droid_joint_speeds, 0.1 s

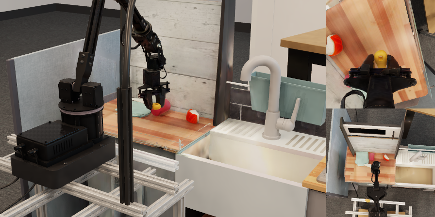R joints 7 25 22 2 43 -62, 319 42 71, 1 0 -100, -93 36 -1, 25. Camera -783 -785 534, 77 55 -33, 58 -81 0

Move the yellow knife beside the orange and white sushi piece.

[-0.02, -0.01, 0.01, 0.00, -0.01, 0.06, 1.00]
